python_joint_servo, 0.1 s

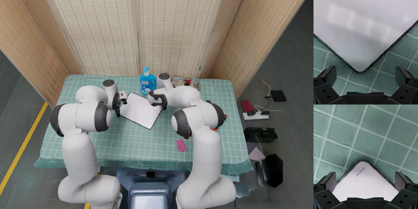R joints 11 38 7 -103 -6 141 46, 626 -59 44, 0 1 -100, -94 -33 0, 85. L joints 2 26 -1 -124 0 150 27, 558 262 39, -1 -1 -100, -94 -33 1, 85. Camera -86 -21 1189, 53 0 -85, 3 -100 2
right.servo_j([0.186, 0.664, 0.115, -1.796, -0.097, 2.455, 0.803])
right.gripper.move(0.085)
left.servo_j([0.031, 0.462, -0.009, -2.169, -0.001, 2.619, 0.472])
left.gripper.move(0.085)

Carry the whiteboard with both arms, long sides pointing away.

right.servo_j([0.193, 0.710, 0.110, -1.759, -0.111, 2.458, 0.799])
left.servo_j([0.022, 0.501, 0.001, -2.144, 0.008, 2.643, 0.453])
